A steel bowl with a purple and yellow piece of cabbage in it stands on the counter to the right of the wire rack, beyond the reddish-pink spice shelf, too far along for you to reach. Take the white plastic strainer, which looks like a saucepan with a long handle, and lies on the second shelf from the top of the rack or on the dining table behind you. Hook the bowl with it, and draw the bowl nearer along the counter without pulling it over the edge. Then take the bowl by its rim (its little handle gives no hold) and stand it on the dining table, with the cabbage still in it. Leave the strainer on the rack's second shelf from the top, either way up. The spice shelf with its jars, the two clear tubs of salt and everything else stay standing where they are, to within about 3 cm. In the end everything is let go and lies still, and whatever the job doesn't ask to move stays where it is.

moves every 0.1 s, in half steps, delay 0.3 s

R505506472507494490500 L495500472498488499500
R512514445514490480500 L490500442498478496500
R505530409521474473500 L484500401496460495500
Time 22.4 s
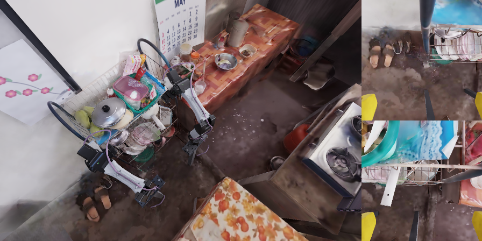C564 R480742412466587535568497573094 L389742311468588535570497571094

R501536391529462472500 L488500377497450493500
R482562390536450469500 L495498360497442493500
R461584402542442468500 L502500350497436493500
R442602423548446470492 L507502346498432496500
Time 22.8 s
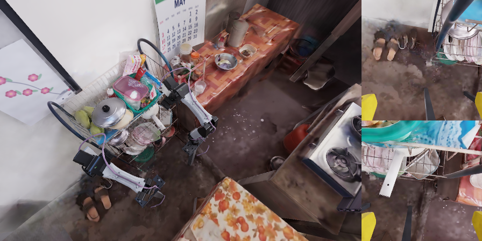C564 R479747398470589535553485583094 L385743298464589527554496584094

R425606440555450477492 L510502346498432496500
R407602455565462491488 L516500348497432498500
R393600462570470505492 L518500349497432500500
R391594468574480520488 L522498354496436502500
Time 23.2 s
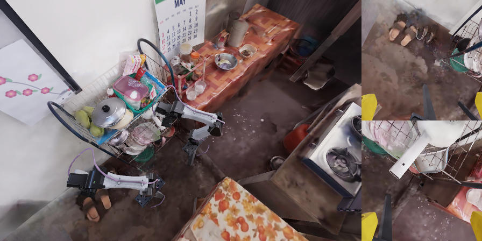C564 R472766378474588539510462592087 L383743272458590511516496599094

R395584468575486533492 L522498357498438503500
R414568476574492544488 L519496372497446505500
R429556480571496552492 L514494385494454508500
R463548496569498548488 L510488412493466510500
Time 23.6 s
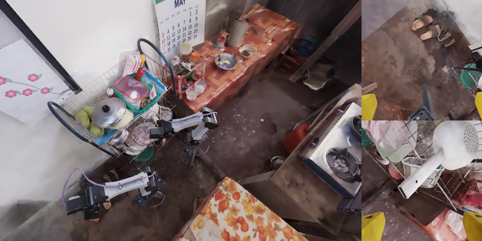C564 R459788369467573560486434574072 L388743247458590493476496597094

R488546506568500543492 L507486427493474510500
R516538523561502531500 L499486456494486508500
R531530532557504523500 L494486474495494507500
R535516534545504517500 L491484489495498507500
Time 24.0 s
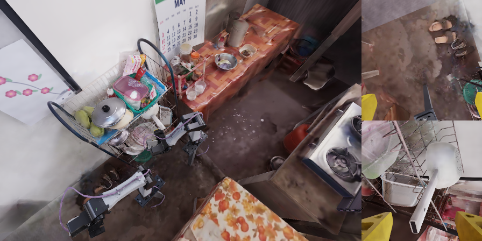C564 R454805366455545577489411545057 L391744231460590483454496589094

R534508529538502509500 L493484493495500507500
R520494517525502510500 L493484493495500507500
R507486507517500507500 L493484493495500507500
R500482503511500508500 L495486494495500507500
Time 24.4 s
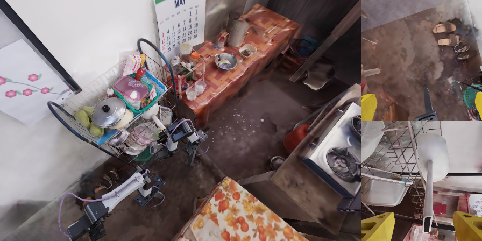C564 R461813372454525585491403524057 L392744229460590482452496588094

R502484504511500505500 L496492495
R505486503510500502500 L498496499
R505486503512500501500
R505490503510500500500
